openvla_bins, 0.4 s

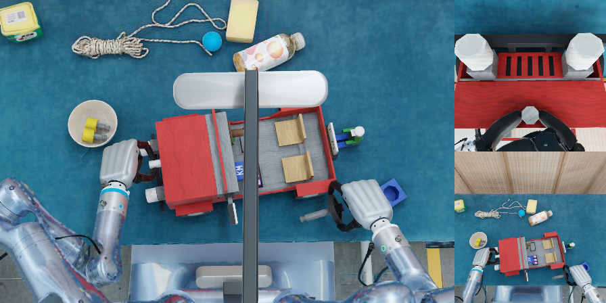R 241 128 1243, -67 33 66, -24 -94 23, 65, tips -38 90 125, -52 139 137, -53 87 95, -55 85 65, -70 83 53. L -162 28 1255, 78 3 63, -16 -96 24, 16, tips 19 102 111, 43 111 135, 38 76 82, 48 75 63, 62 70 51. Camera 1346, 0 -25 -97

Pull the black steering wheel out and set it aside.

135 147 149 124 121 140 53 128 128 128 128 128 128 128 128 128 128 128 128 128 128 128 128 128 128 128 128 128 0 128 128 128 128 128 128 128 128 128 128 128 128 128 128 128
